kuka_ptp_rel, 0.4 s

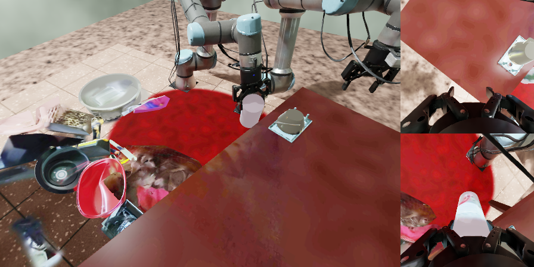R joints 135 -78 85 -111 -82 8, 327 324 296, 6 27 -96, -63 76 17, 84. L joints 139 -102 91 -78 -89 -153, 157 637 391, -1 0 -100, 38 -92 -1, 87. Camera 957 468 822, -56 -35 -75, -53 85 0

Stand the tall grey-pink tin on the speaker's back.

R: PTP_REL {A1 1.12, A2 -1.73, A3 -1.78, A4 -13.88, A5 2.79, A6 -6.02}
R: GRIP(44.1)
L: PTP_REL {A1 -0.06, A2 -0.04, A3 0.00, A4 0.06, A5 0.01, A6 0.34}
L: GRIP(87.6)
